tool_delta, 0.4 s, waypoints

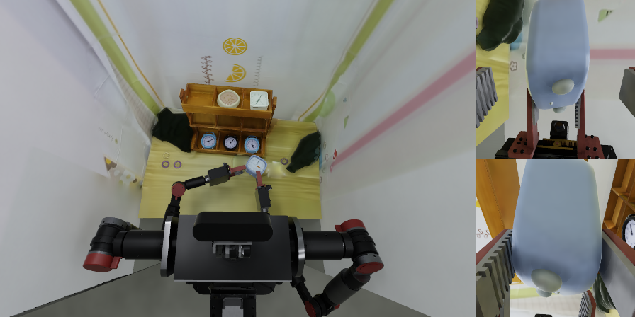R 106 1036 266, -15 -1 99, 0 100 1, 42. L 30 1027 287, 95 11 30, 12 -99 1, 69. Camera 1267, 1 95 32, 100 -1 0

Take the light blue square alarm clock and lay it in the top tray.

R500495501501500501480 L500502509500500500501
